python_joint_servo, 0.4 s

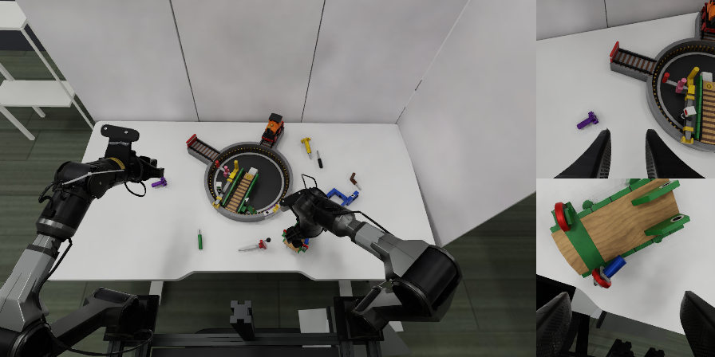R joints 42 85 -52 -9 67 20, 194 -172 127, 5 -13 -99, 45 -88 14, 77. L joints -12 62 -62 0 50 -1, 305 246 303, 65 -15 -74, -20 -98 2, 23. Camera -106 -36 939, 51 -2 -86, 1 -100 3
right.servo_j([0.732, 1.486, -0.910, -0.162, 1.167, 0.348])
right.gripper.move(0.077)
left.servo_j([-0.211, 1.088, -1.085, 0.008, 0.877, -0.009])
left.gripper.move(0.023)

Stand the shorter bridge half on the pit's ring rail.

right.servo_j([0.584, 1.549, -0.973, -0.006, 1.159, 0.484])
right.gripper.move(0.078)
